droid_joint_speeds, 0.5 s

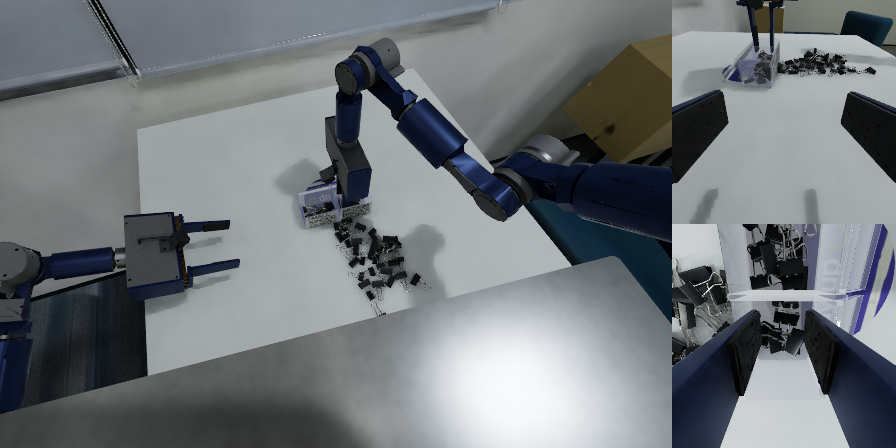R joints -40 94 61 -60 20 105 -64, 544 -143 53, 1 0 -100, 100 5 1, 31. L joints -94 -86 98 -103 -70 81 69, 464 124 86, 11 -93 -35, -99 -12 0, 86. Torso joints 495. Base. Head -14 58. Camera 117 -14 655, 51 -13 -85, -25 -97 0

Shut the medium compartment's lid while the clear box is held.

[0.07, 0.00, 0.01, -0.06, 0.02, 0.13, 0.00, 0.64, 0.00, 0.00, 0.00, 0.00, 0.00, 0.00, 0.00, 0.00, 0.000, 0.000, 0.000, 0.000, 0.00, 0.00]
